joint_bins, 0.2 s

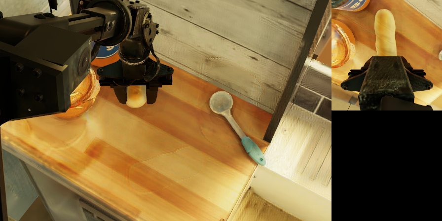R joints 16 26 19 1 47 -20, 313 90 48, -1 0 -100, 59 -81 -1, 30. Camera 30 -159 645, 41 29 -87, 57 -82 0

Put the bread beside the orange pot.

133 116 141 128 125 138 0
